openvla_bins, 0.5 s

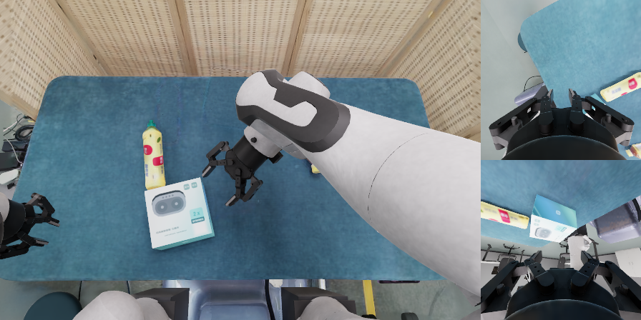R -56 69 665, -62 68 39, 64 73 -25, 85. L -440 162 619, 5 42 90, 36 -85 38, 35. Camera 856, 1 -36 -93

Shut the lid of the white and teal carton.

128 128 128 128 128 128 254 128 128 128 128 128 128 106
